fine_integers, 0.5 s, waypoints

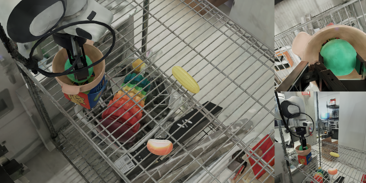R 595 176 118, 0 0 -100, 38 92 0, 54. Camera 374 -280 842, 33 38 -86, 75 -66 0
59495,17562,11845,-6157,-30794,-7,5401

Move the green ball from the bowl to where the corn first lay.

60247,16903,17845,-6116,-30799,20,1364
